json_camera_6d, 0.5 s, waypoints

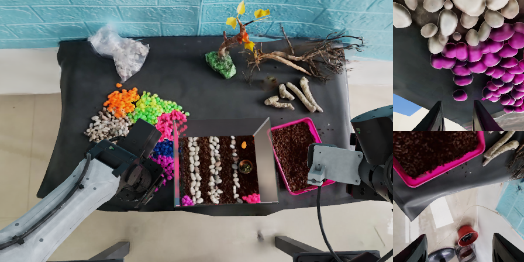R 299 48 511, 22 -12 97, 1 -99 -12, 55. L -108 143 685, 20 40 89, 59 -78 22, 26. Camera 729, 1 -24 -97
{"right": {"position": [0.299, 0.048, 0.511], "rotation": [-0.975, -0.037, 0.217, 0.011, -0.993, -0.122], "gripper": 0.055}, "left": {"position": [-0.108, 0.143, 0.685], "rotation": [-0.783, -0.482, 0.395, 0.589, -0.778, 0.220], "gripper": 0.026}}

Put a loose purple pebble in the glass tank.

{"right": {"position": [0.299, 0.048, 0.511], "rotation": [-0.975, -0.037, 0.218, 0.011, -0.993, -0.121], "gripper": 0.056}, "left": {"position": [-0.104, 0.147, 0.697], "rotation": [-0.782, -0.479, 0.399, 0.587, -0.782, 0.212], "gripper": 0.025}}
